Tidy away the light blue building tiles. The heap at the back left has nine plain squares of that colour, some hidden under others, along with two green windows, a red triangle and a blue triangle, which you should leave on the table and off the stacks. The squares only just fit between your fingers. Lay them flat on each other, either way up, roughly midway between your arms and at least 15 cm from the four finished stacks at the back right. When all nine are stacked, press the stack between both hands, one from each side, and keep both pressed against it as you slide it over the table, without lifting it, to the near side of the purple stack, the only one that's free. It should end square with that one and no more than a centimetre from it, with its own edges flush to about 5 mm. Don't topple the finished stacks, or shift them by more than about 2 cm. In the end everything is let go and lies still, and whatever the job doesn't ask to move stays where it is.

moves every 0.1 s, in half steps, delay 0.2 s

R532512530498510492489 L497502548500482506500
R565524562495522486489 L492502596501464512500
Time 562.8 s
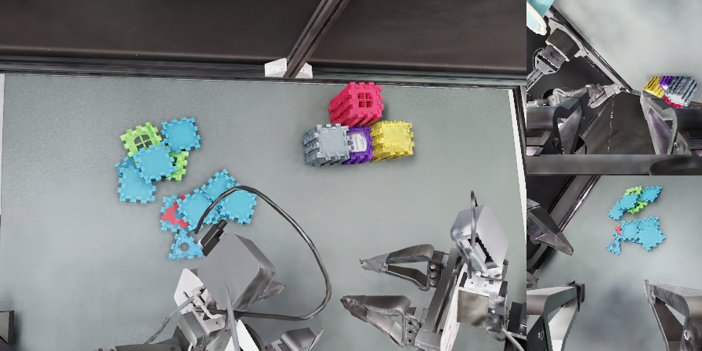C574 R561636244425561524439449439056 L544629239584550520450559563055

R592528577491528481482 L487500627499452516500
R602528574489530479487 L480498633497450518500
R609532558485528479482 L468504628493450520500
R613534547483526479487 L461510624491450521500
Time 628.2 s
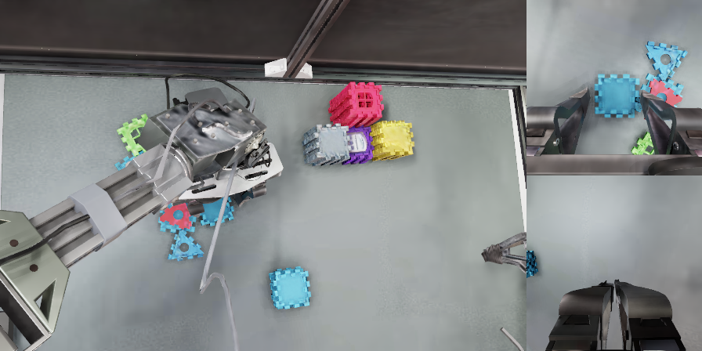C574 R619655252457590506410458493000 L526676271500597474405492469054

L496512496498500504500
L496512496
L498510496
L500504498
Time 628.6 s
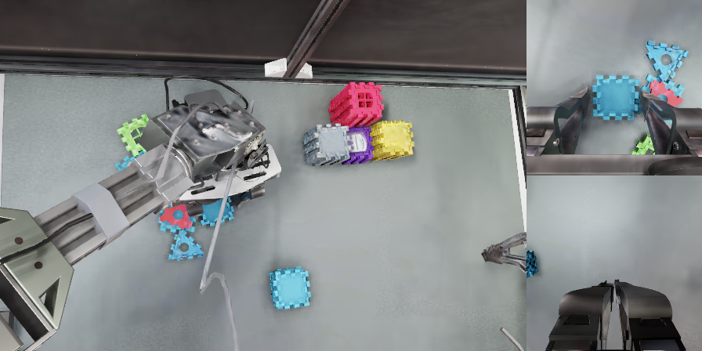C574 R619655252457590506410458493000 L526677271499596474405491469054

L498502498
hold
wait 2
L500500498500500502488
L500500498500500502488
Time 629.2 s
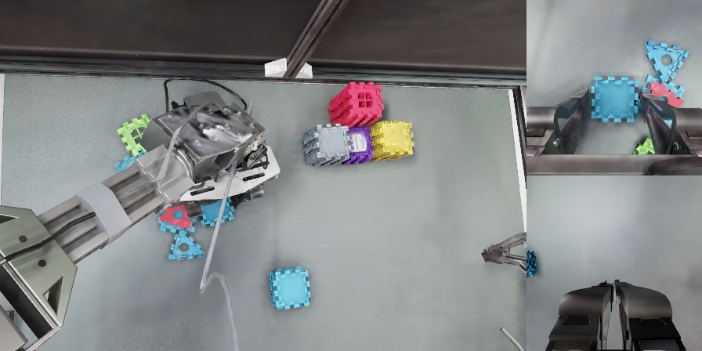C574 R619655252457590506410458493000 L526678271499596473405490469054

L500500498500500502492
L500502500500500500494
L502502500500500500494
L500502500500500500494
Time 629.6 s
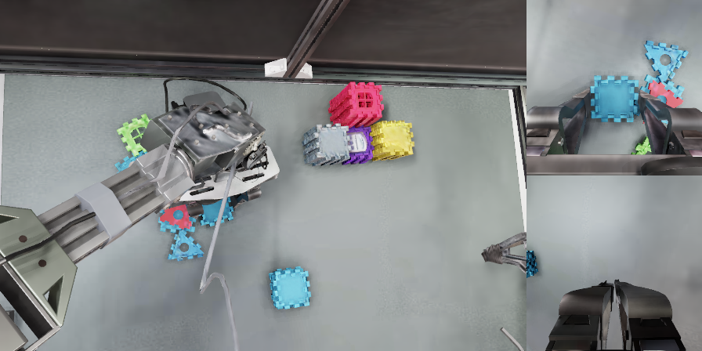C574 R619655252457590506410458493000 L525678271498596473405490469049

L500482502500500500504
L502464500
L506438498500504498500
L514414499502508492500
L544414474505512488500
L569426448505516486500
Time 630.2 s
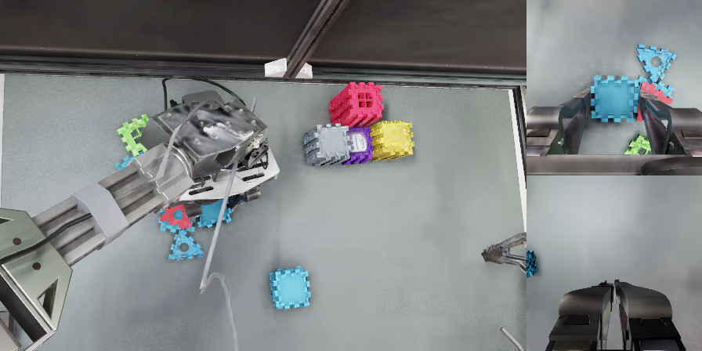C574 R619655252457590506410458493000 L524674270496596472405487470049

L593452421505518486500
L603468410505518486500
L599480414503518486500
L595490417503516488500
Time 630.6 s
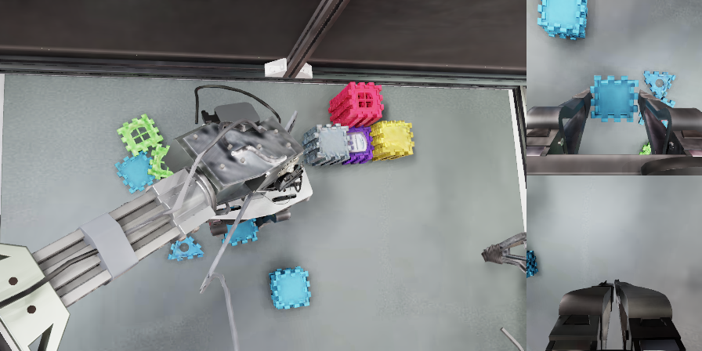C574 R619655252457590506410458493000 L535665261499596473403492478049

L580496431503512490500
L568500440502510492500
L551504453500508492500
L538506462500506494500
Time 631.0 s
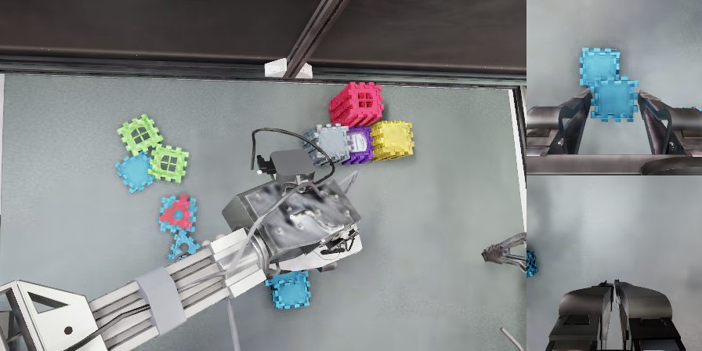C574 R619655252457590506410458493000 L549665248501597475401497486049

L523508477
L513510485
L506508492
L498512492
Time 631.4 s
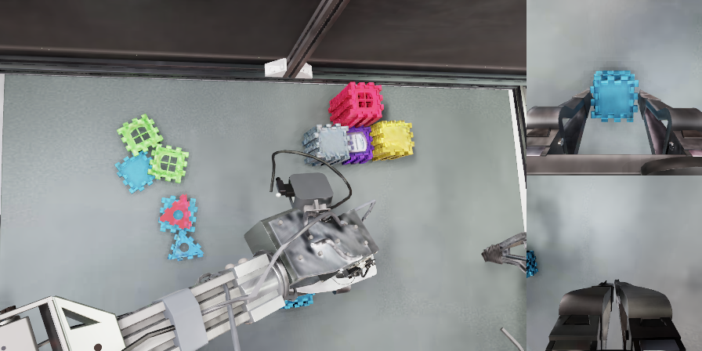C574 R619655252457590506410458493000 L554667242502597475401499490049

L498510492
L498508492
L500502494
L500500494
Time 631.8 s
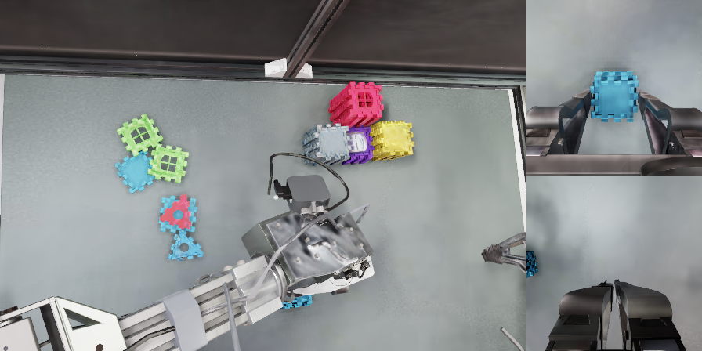C574 R619655252457590506410458493000 L553670242502597476401500489049

L502498494
L502498494
L502498494
L502498494
L502496494
L502496494
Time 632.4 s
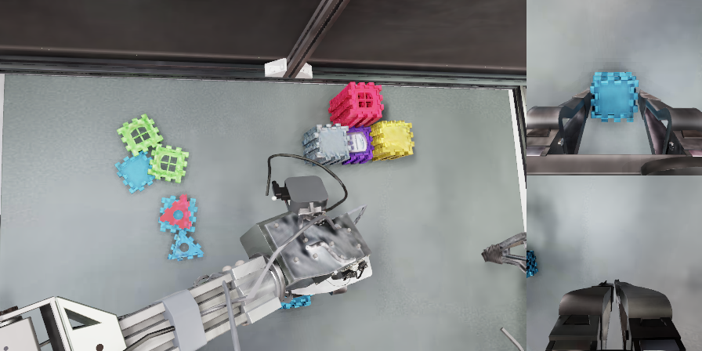C574 R619655252457590506410458493000 L553670242503597476401500489049

L502498498
hold
hold
hold
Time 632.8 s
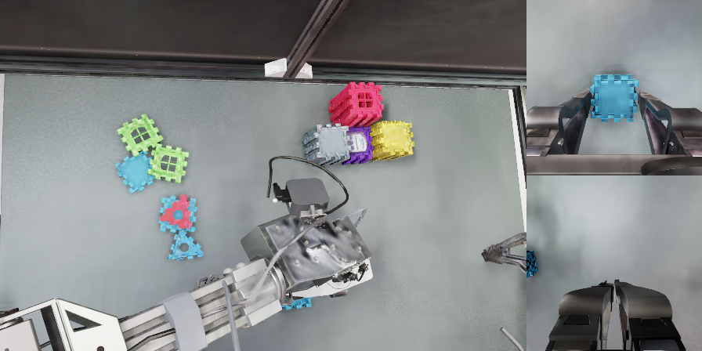C574 R619655252457590506410458493000 L554670241503597475401500489049

L500498502500498500514
L500498500500500498507
L500498500500500498505
hold
L502494500
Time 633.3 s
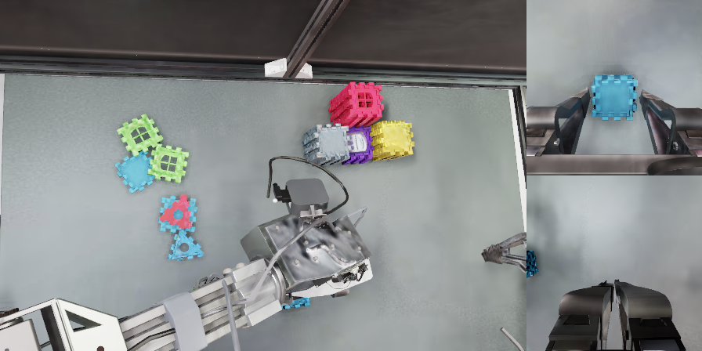C574 R619655252457590506410458493000 L554670241503597475401500489054

L500494500
L500480502
L498466502
L477460519502498500500
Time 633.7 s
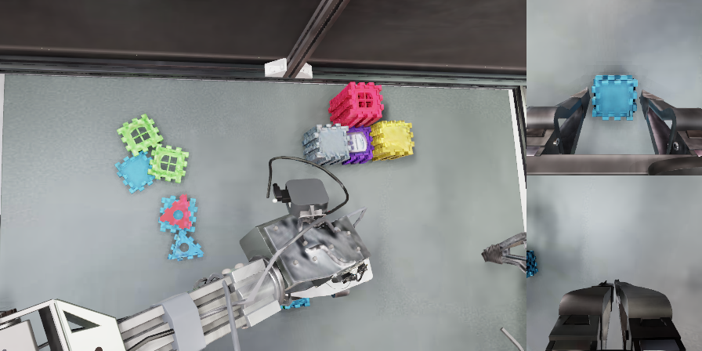C574 R619655252457590506410458493000 L554670241503597475401501489054

L460460538506498498500
L431476558508496500500
L409494577508496500500
L399506584510496501500
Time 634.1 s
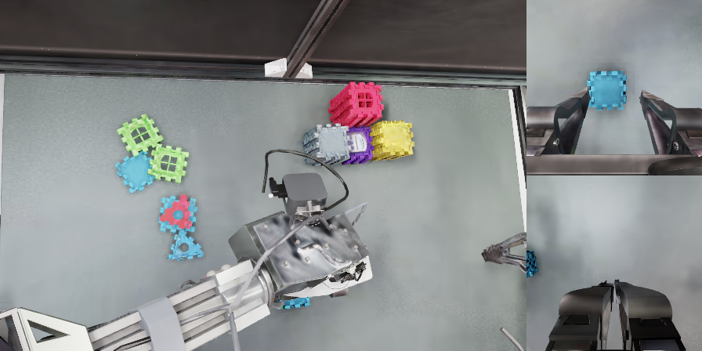C574 R619655252457590506410458493000 L549663243504597477400501490054

L393510586510494501500
L393514580510496503500
L393516580510496503500
L406526569508496500500
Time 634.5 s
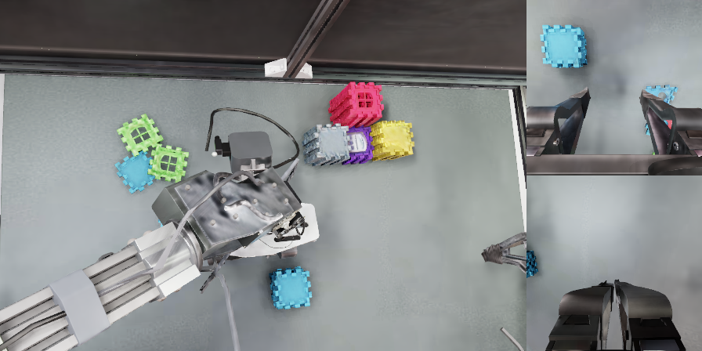C574 R619655252457590506410458493000 L532663256505598482401503489054

L415534557506496500500
L438542532
L459544518504498502500
L476540503
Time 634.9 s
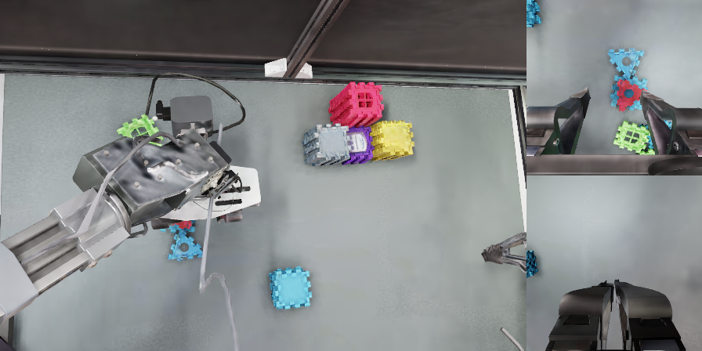C574 R619655252457590506410458493000 L517666267505599486401504488054

L484536499
L488532497
L490530497
L490524499
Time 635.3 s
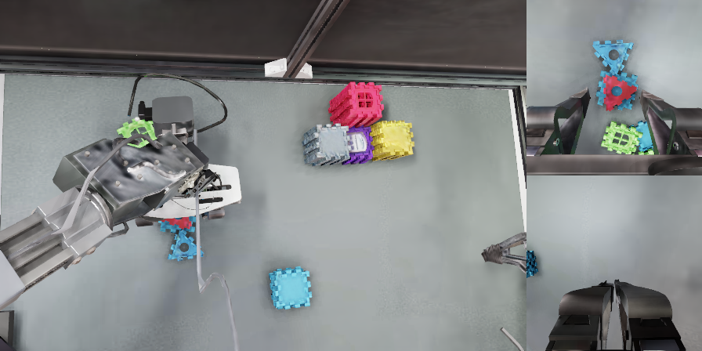C574 R619655252457590506410458493000 L513671267506599489401505488054

L492520500
L492518500
L492518500
L492518500
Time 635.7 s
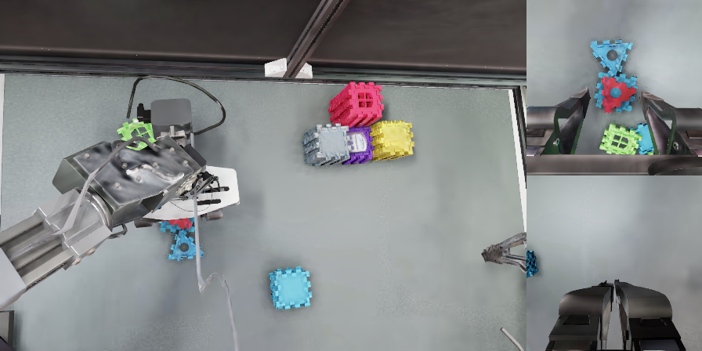C574 R619655252457590506410458493000 L513672267506599489401505488054

L494512500
L496506502
L498504502
hold
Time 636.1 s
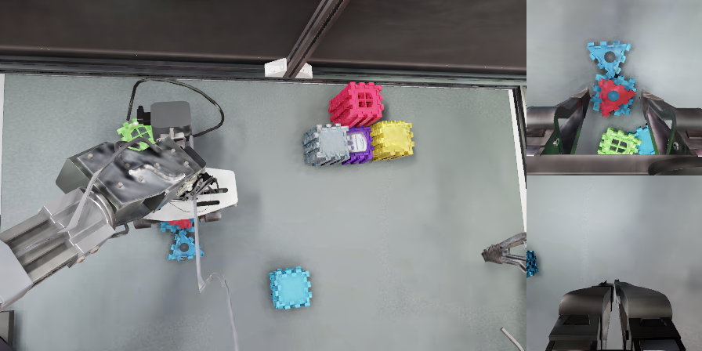C574 R619655252457590506410458493000 L512674267505599488401503488054

hold
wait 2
L498504500
L496510498498498502500
L496510498
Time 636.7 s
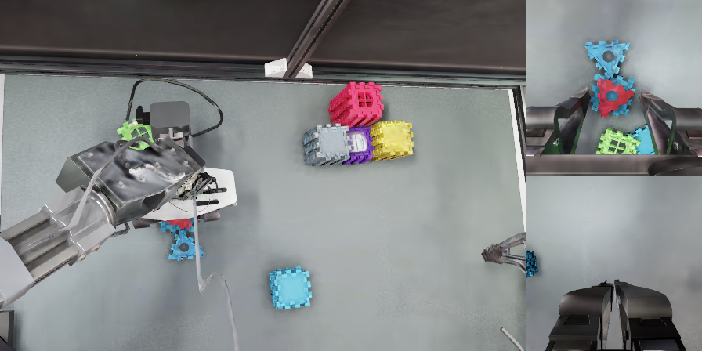C574 R619655252457590506410458493000 L512674267504599488401503488054

L496510496
L496508498498500504500
L498510496
L498510496
